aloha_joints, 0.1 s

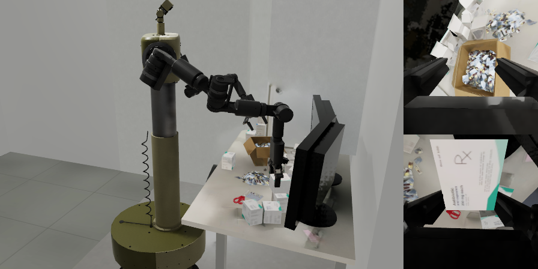R joints -30 51 32 -47 65 83 1, 573 -522 138, 1 0 -100, 2 -100 0, 72. L joints -115 -97 139 -87 -14 67 37, 613 30 207, 41 -50 -76, -90 -13 -41, 78. Torso joints 281. Base. Camera 182 -1942 888, 4 94 -34, 100 -5 0
[-2.003, -1.689, 2.429, -1.513, -0.237, 1.167, 0.639, 1.00, -0.519, 0.887, 0.566, -0.817, 1.140, 1.444, 0.021, 0.92, 0.281, 0.000, 0.000, 0.000]

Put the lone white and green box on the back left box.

[-2.003, -1.689, 2.429, -1.513, -0.237, 1.167, 0.639, 1.00, -0.521, 0.887, 0.567, -0.820, 1.142, 1.444, 0.026, 0.86, 0.281, 0.000, 0.000, 0.000]
